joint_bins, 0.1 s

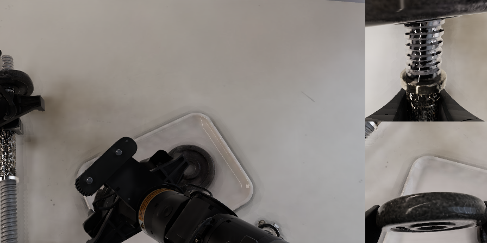R joints 49 104 -62 -8 10 9, 267 91 101, 39 53 -76, 81 -59 0, 94. L joints 1 112 -70 -4 46 -11, 382 323 32, 9 -1 -100, 29 -96 4, 23. Camera 92 -18 647, 48 5 -88, 11 -99 0

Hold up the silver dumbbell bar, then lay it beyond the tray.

128 128 128 128 128 128 179 128 127 129 128 127 128 0
